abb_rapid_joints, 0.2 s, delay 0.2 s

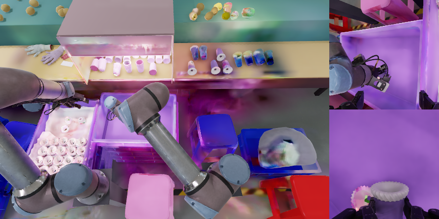R joints 129 -20 76 -142 -110 10, 520 173 -261, 17 -30 -94, -48 81 -35, 47. L joints 108 -61 115 -133 -127 24, 477 427 2, 5 -63 -78, 5 78 -63, 88. Camera -150 -45 937, 51 -1 -86, -6 -100 -2
T_ROB_R: MoveAbsJ [128.9,-19.8,75.6,-142.1,-109.6,9.8], vmax, fine, tool0;
T_ROB_R: g_MoveTo 47.0;
T_ROB_L: MoveAbsJ [107.7,-60.8,115.3,-133.2,-127.4,24.2], vmax, fine, tool0;
T_ROB_L: g_MoveTo 87.6;

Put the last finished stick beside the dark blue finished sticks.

T_ROB_R: MoveAbsJ [127.4,-32.3,84.8,-139.6,-105.4,16.3], vmax, fine, tool0;
T_ROB_R: g_MoveTo 6.7;
